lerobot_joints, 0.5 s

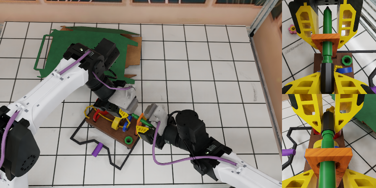R joints 39 69 27 15 -19 -9, 247 -50 145, 47 77 -43, 85 -52 -1, 29. L joints -32 117 105 -77 41 90, 278 0 171, -33 -57 -75, -84 54 -4, 14. Camera 1 -4 859, 44 -5 -90, -3 -100 5
{"right_j1.pos": 39.5, "right_j2.pos": 68.5, "right_j3.pos": 26.9, "right_j4.pos": 14.6, "right_j5.pos": -19.3, "right_j6.pos": -8.9, "right_grip.pos": 31, "left_j1.pos": -32.4, "left_j2.pos": 117.0, "left_j3.pos": 105.5, "left_j4.pos": -76.6, "left_j5.pos": 41.5, "left_j6.pos": 90.4, "left_grip.pos": 15}

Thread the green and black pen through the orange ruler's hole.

{"right_j1.pos": 39.5, "right_j2.pos": 68.7, "right_j3.pos": 26.7, "right_j4.pos": 15.2, "right_j5.pos": -19.3, "right_j6.pos": -8.9, "right_grip.pos": 19, "left_j1.pos": -32.2, "left_j2.pos": 116.6, "left_j3.pos": 105.1, "left_j4.pos": -76.6, "left_j5.pos": 40.3, "left_j6.pos": 90.7, "left_grip.pos": 0}
